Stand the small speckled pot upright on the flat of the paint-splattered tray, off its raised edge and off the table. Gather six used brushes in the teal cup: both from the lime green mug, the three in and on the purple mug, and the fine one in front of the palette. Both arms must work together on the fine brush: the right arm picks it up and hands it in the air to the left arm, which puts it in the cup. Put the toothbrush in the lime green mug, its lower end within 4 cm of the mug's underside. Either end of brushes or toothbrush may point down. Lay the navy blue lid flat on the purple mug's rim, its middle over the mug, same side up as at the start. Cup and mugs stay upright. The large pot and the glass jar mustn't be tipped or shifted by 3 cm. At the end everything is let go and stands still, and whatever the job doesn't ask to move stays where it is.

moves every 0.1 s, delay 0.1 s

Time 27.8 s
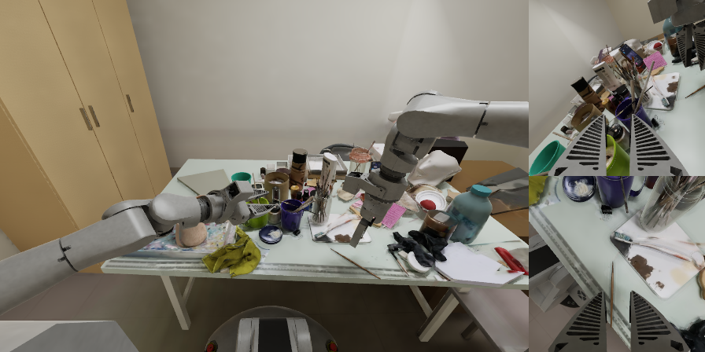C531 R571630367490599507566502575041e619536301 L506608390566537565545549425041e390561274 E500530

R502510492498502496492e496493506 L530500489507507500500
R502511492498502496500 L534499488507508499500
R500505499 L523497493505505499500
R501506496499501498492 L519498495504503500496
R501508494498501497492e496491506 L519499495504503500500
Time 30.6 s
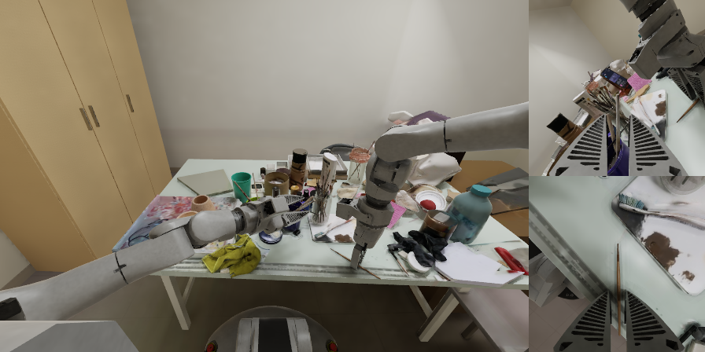C531 R573649360500600500569500572023e614529307 L533610386577526558532562429037e401572282 E500530

R500500500500500500500 L500500500 B500500500
R500500500 L500500500
hold
L502501500
hold
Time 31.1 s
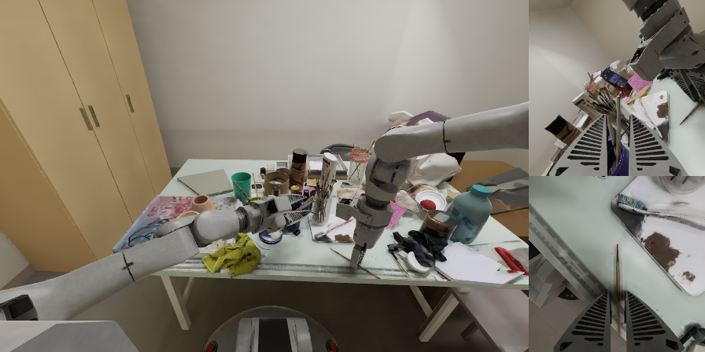C531 R573649360500600500569500572023e614529307 L535610387577526558532562429037e403573284 E500530

hold
hold
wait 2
R499500502 L504500501
R499500504 L508500502
R499501503 L509501504
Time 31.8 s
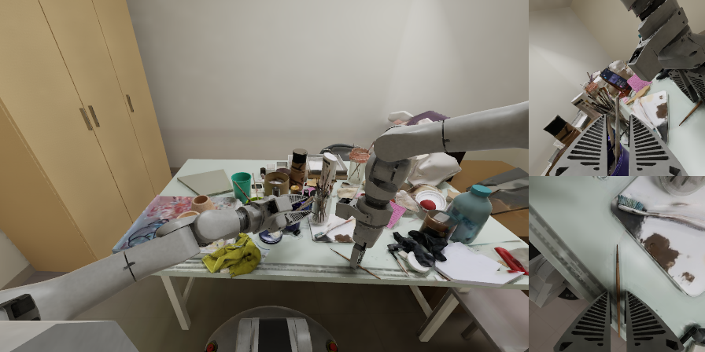C531 R573649361500600500569500572023e613528307 L536611387578526557532562428037e404573284 E500530

R499503501 L509501505499500501500
R499503500501499500476e499493502 L505500504499500501464
R499502500501499500476e499492501 L502499502500500500464
R498500500500500500493 L500501501500500500485
hold
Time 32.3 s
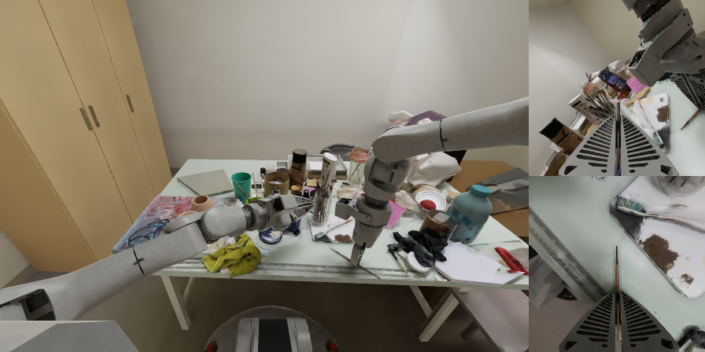C531 R572650361500600500569500573005e613527308 L539610388578527557532561428004e406574286 E500530

hold
hold
R501490500 L502486493
R500479500 L505470486
R501472499 L507456482
